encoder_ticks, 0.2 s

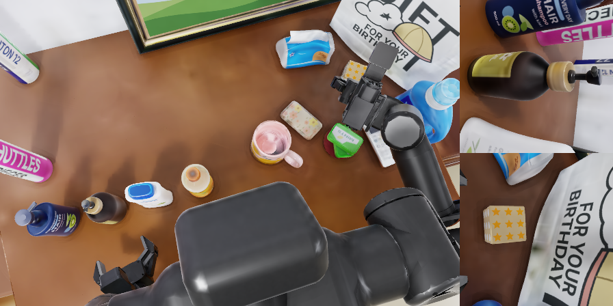R joints 17 -31 -13 -125 -93 43 -80, 356 -393 107, 42 -35 -83, -64 -77 0, 85. L joints 79 22 -7 -134 13 -15 32, 130 269 100, 84 22 -50, 25 -97 0, 107. Camera 85 14 1060, 20 -5 -98, -26 -97 0
2239,1698,1896,623,985,2541,1143,85,2950,2299,1969,522,2198,1872,2418,107

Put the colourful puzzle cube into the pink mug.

2175,1656,1898,679,963,2572,1167,79,2950,2299,1969,522,2198,1872,2418,107
